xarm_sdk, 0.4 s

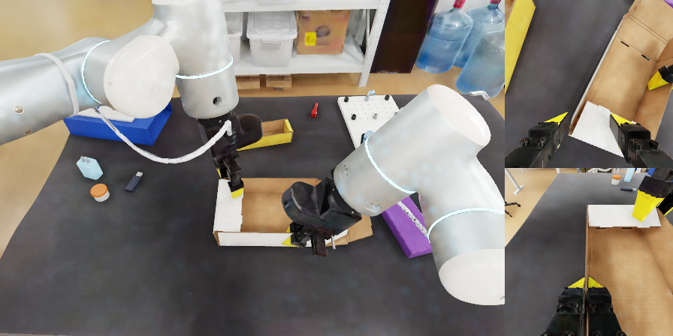R 492 -35 18, 1 51 -86, 100 -2 0, 3. L 610 85 54, -15 -12 -98, -90 -40 18, 62. Camera 173 35 595, 67 0 -75, -1 -100 -1
right.set_servo_cartesian([491.8, -35.1, 18.0, 179.9, -30.5, 88.7])
right.set_gripper_position(30)
left.set_servo_cartesian([610.2, 85.1, 54.2, 169.4, -2.7, -65.3])
left.set_gripper_position(618)

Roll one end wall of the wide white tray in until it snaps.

right.set_servo_cartesian([491.9, -35.2, 18.0, 179.9, -30.4, 88.6])
right.set_gripper_position(0)
left.set_servo_cartesian([603.4, 97.8, 44.4, 175.4, -1.1, -48.8])
left.set_gripper_position(649)
